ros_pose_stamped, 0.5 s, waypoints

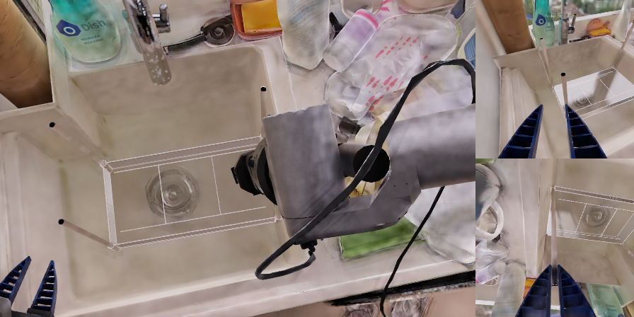R 389 -66 140, 29 0 -96, -14 99 -4, 8. L 295 293 119, 85 -31 -42, -34 -94 1, 31. Camera 188 22 910, 26 -5 -96, -19 -98 0
right_pose: {position: {x: 0.3890, y: -0.0657, z: 0.1395}, orientation: {x: -0.074, y: 0.986, z: -0.010, w: 0.148}}
right_gripper: {position: 0.0081}
left_pose: {position: {x: 0.2948, y: 0.2928, z: 0.1192}, orientation: {x: 0.831, y: -0.145, z: 0.528, w: 0.097}}
left_gripper: {position: 0.0305}

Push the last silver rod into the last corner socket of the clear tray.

right_pose: {position: {x: 0.3772, y: -0.0684, z: 0.1380}, orientation: {x: -0.074, y: 0.982, z: -0.005, w: 0.173}}
right_gripper: {position: 0.0000}
left_pose: {position: {x: 0.2948, y: 0.2927, z: 0.1192}, orientation: {x: 0.831, y: -0.145, z: 0.528, w: 0.097}}
left_gripper: {position: 0.0309}
